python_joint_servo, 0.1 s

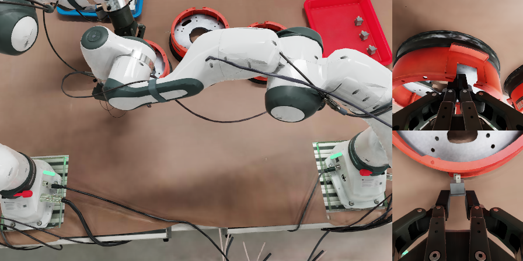R joints 71 59 2 -57 -2 116 89, 237 222 63, 0 1 -100, -28 -96 -1, 24. L joints -35 33 7 -107 -32 117 -38, 434 181 48, -44 -21 -87, 49 -87 -4, 0. Camera -249 8 1085, 34 -2 -94, -7 -100 0
right.servo_j([1.235, 1.026, 0.035, -0.999, -0.032, 2.022, 1.560])
right.gripper.move(0.024)
left.servo_j([-0.603, 0.570, 0.125, -1.863, -0.561, 2.037, -0.664])
left.gripper.move(0.000)

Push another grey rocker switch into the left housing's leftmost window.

right.servo_j([1.237, 1.014, 0.035, -1.016, -0.032, 2.017, 1.567])
right.gripper.move(0.000)
left.servo_j([-0.594, 0.628, 0.108, -1.853, -0.599, 2.094, -0.627])
